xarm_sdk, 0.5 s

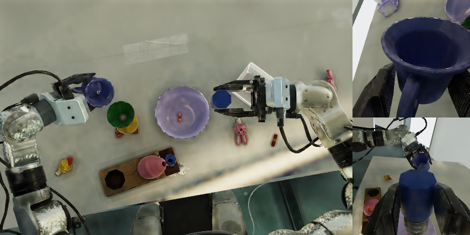R 291 -88 243, 15 99 -4, 98 -14 16, 33. L 379 151 157, 46 -75 -47, -79 -11 -60, 48. Camera 146 16 822, 21 -3 -98, -16 -99 0
right.set_servo_cartesian([290.8, -87.9, 242.8, 103.8, -80.7, 157.6])
right.set_gripper_position(345)
left.set_servo_cartesian([378.8, 150.9, 157.1, -128.0, -40.2, -121.9])
left.set_gripper_position(498)

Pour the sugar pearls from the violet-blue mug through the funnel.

right.set_servo_cartesian([290.7, -87.9, 242.6, 103.8, -80.7, 157.6])
right.set_gripper_position(0)
left.set_servo_cartesian([380.3, 146.8, 166.2, -125.7, -40.6, -123.7])
left.set_gripper_position(41)
